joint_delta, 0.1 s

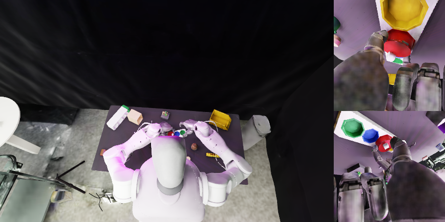R joints 46 -47 38 101 -110 30 -8, 441 -94 118, -8 30 -95, -97 -26 0, 70, tips -53 -56 200, -52 -141 201, -25 -78 97, -4 -80 91, 14 -85 82. L joints 52 -32 22 83 -127 18 4, 438 8 33, -13 -23 -96, 87 -49 0, 52, tips -47 73 195, -48 138 196, -22 83 95, -3 85 90, 15 90 78. Camera -93 -1 1357, 50 3 -87, 4 -100 -1

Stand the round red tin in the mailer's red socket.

R500500500500500500500503t500500500i500500500 L500500500500500500500512t498496500i499503500
